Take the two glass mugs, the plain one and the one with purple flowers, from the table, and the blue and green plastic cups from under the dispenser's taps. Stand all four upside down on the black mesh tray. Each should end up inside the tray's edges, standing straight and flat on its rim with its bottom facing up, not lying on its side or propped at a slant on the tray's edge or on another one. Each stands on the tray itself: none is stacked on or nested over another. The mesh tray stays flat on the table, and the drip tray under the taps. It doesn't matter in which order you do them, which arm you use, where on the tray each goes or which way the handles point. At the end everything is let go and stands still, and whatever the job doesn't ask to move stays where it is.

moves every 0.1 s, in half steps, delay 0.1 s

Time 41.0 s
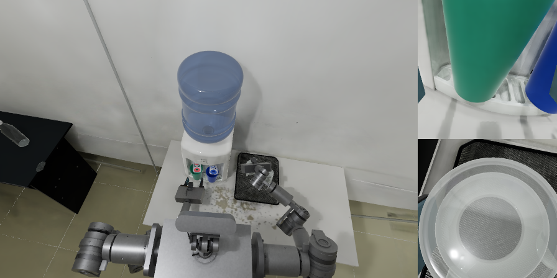C557 R568816405497584555600500506066e609772318 L483825388520528594597480485082e413797291

R501526498 L505502515513492517500e541492510
R501528498 L505502515514492516500e541490510
R501528498 L504504512514492516500
R500526500 L505502515510494514500
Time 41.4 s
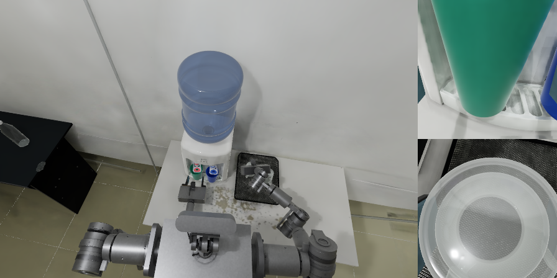C557 R569822404497584554600499506066e609774316 L484826390511519597599494490082e421796293

R500526500 L504502517508496510500
R501526498 L504502517504498505500
R499526497 L504504517
R500528500 L501502517
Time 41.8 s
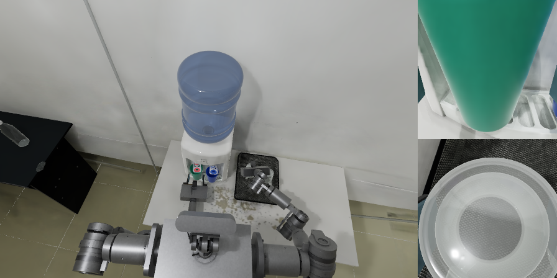C557 R569828404497584555600499506066e609775314 L485827394508515598600500492082e425793298

R500528500 L500502519
R499520497 L501504517
R499514497 L501502517
R500512500 L501502517
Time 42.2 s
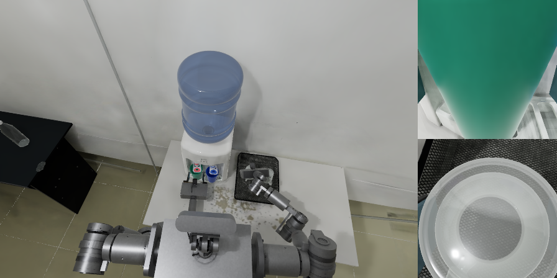C557 R569832404497584554600499506066e608776313 L485827397508515599600500492082e427792301

R500512500 L503502518
R500506500500502500517 L502502511500500500494
R500502500500502500517 L500500504500500500494
R500502500500500500508 L499500502500500500487
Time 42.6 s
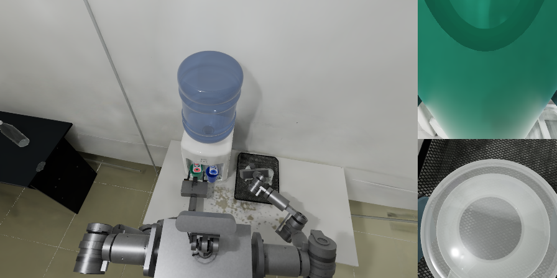C557 R569834405497584555600499506078e607776313 L485828400508515599600500492078e428791304

L500500500500500500487
L500500500500500500487
L500500500500500500487
L500500500500500500487
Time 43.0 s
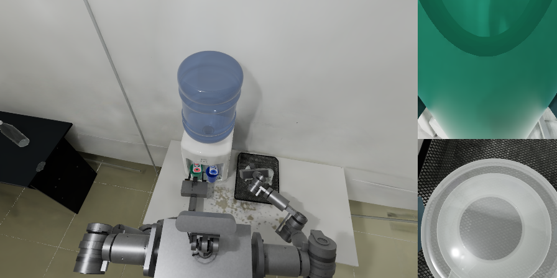C557 R569834405497584555600499506082e607776313 L485828400508515599600500492069e428791304

L500500500500500500494
L500500500500500500494
R499488497 L496496491494500501494
R500476496 L496490481489500502504
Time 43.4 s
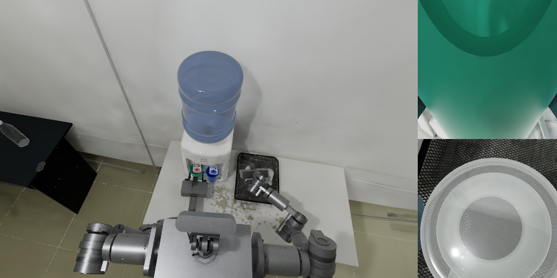C557 R569834404497584555600499506082e607776313 L485828400508516598600500492069e428791303

R500474496 L494492475485500502500
R499474497 L493496474481500504500
R499472497 L493498474482498503500
R502472497 L494498472486498500500e491506480
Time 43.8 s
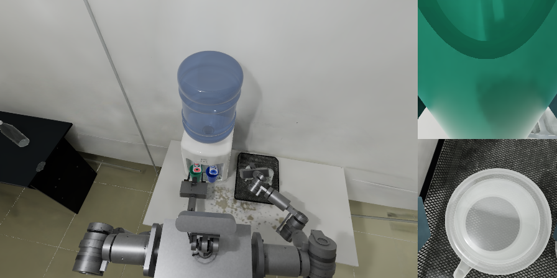C557 R568829403497584555600499506082e608776313 L484826395507528596600503492069e425794295

R502474497 L496500473490500501500e487506487
R499474497 L496502476492502502500
R499472497 L494506475
R499472497 L494508475
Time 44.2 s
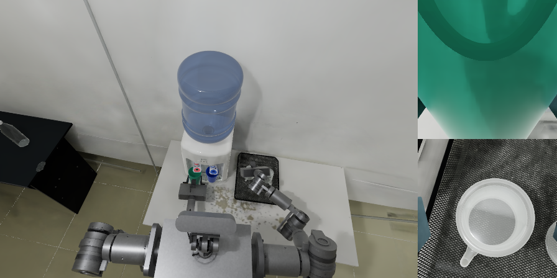C557 R568823402497584555600499506082e609775314 L482826390506535593600503492069e424795290

R500474496 L494508475
R500474496 L493508474
R493484496500500504500 L493504474
R485494493498500506500 L494502475
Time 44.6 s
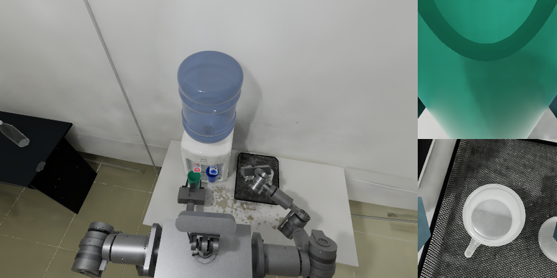C557 R568818401497584555600500506082e610774315 L481828385506536593600503492069e422796286

R485500490498500506500 L494502475
R484500492498500506500 L494500475499500497500
R492500495 L497500486
R492500495501500503500 L498494489496498491500
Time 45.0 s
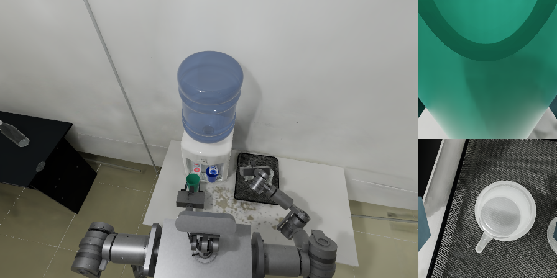C557 R566817400494584554600504506082e610774315 L480828380507536593600502492069e420797282

R487500494500500504500 L499488487496496483500
R489500495 L499490487495496485500
R487492494500500504500 L498486489494496480500
R483486489498500506500 L498480489494496472500
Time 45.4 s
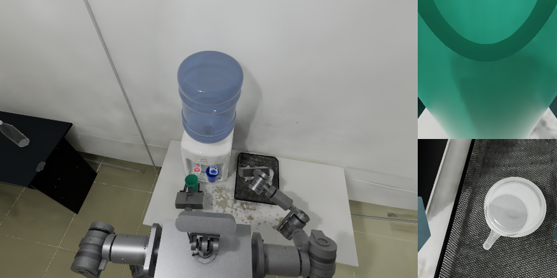C557 R563817399491584554600506506082e609775314 L479825378508538592599491495069e419797279

R481484488497500508500 L496478488492494471500
R482482491500500507500 L496478488491494470500e498500470
R482482491500500507500 L499478487492494469500
R482482491498498506500 L496478488492494469500
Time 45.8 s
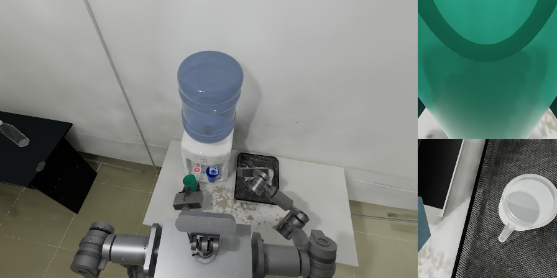C557 R560813396487584553599511506082e609775314 L479820375514540590595469499069e418798274

R489490495 L498488492495498482500
R498498499
R500500500
hold
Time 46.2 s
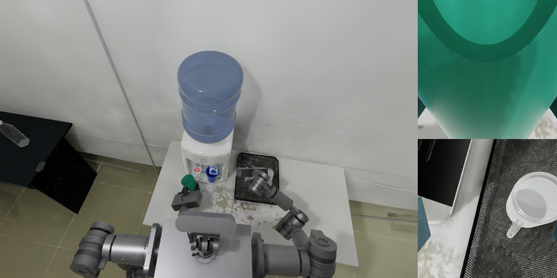C557 R558812395485584552599514507082e608776314 L479818374516541590591458503069e417797271

hold
R489500488497504508500e497506493
R460500455489510529500e493524474
R432496416481520552500e487544446
R420482392473528568500e480558423
R428468383467534574500e477560409
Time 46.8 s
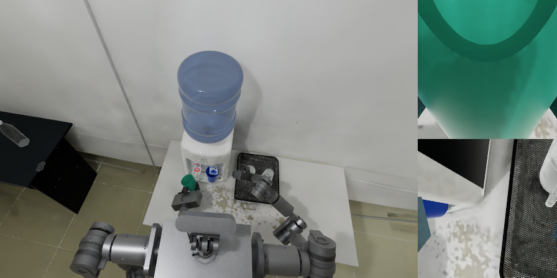C557 R547810383467582547591541493082e606781306 L479818374516541590591458503069e417797271

R449456387464536575500e474554403
R471452403465534566500e478544405
R490458427473530549500e480530423
R497474456483518530500e487518449
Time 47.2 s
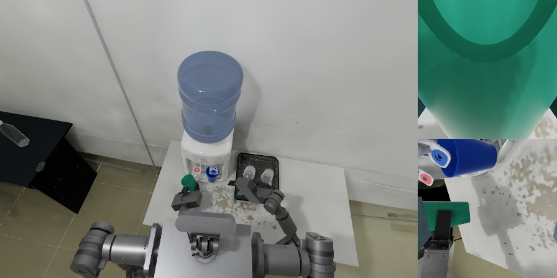C557 R538802363440570540558572462082e602791290 L479818374516541590591458503069e417797271

R499492483492506512500e496506481
hold
hold
hold
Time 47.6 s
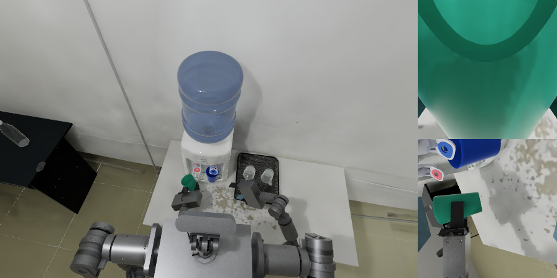C557 R537799357435565540546575453082e601793284 L479818374516541590591458503069e417797271

hold
L504500500498498496500e504500500
L515504498492498486500e507498500
L530508493488496471500e511498498
L544510490483494456500e515496498
L555510488477492447500e520496498
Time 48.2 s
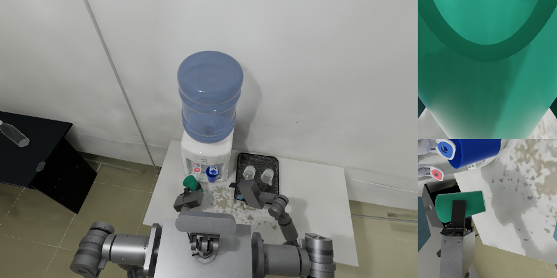C557 R537799357435565540546575453082e601793284 L482819374520544588585448507069e418797271

L564508486472490440500e524494499
L572500484469486433500e525494497
L574496481466486431500e528494497
L577488480462486429500e528492497
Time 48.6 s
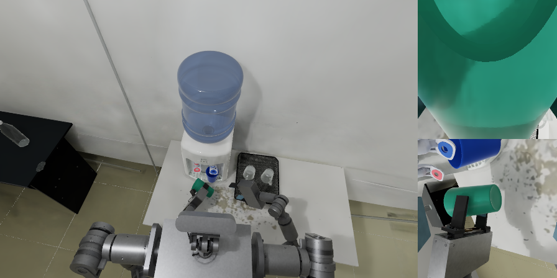C557 R537799357435565540546575453082e601793284 L498820370538548579546416529069e424796271

L574482481461484428500e527492498
L570476483462484433500e524492499
L562474485463486439500e524492499
L552472488468488446500e521492497
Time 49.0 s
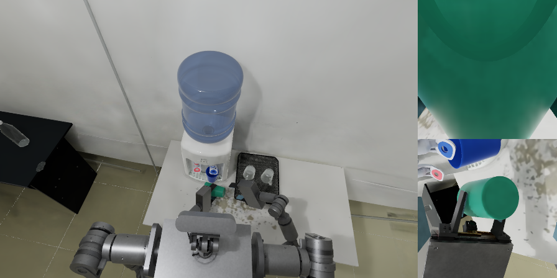C557 R537799357435565540546575453082e601793284 L512817366553546571501416554069e429795271

L541474491473490457500e517494499
L530478493480494468500e512496500
L518488497489496481500e507498500
L507496500495498492500e503498499
